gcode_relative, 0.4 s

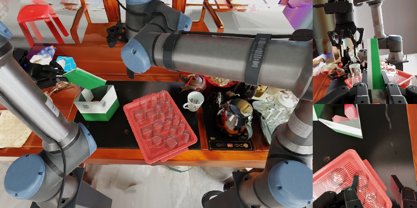R 405 109 235, 3 19 -98, 99 -14 0, 47. L 358 365 250, -14 -99 0, -99 14 -9, 21. Camera -113 -4 753, 57 2 -82, 3 -100 -1

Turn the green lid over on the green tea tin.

T1 G91 G1 X0.0 Y0.0 Z0.0 A0.0 B0.0 C0.0 S48.3
T2 G91 G1 X-0.2 Y-0.5 Z-12.5 A8.0 B44.5 C3.0 S0.3
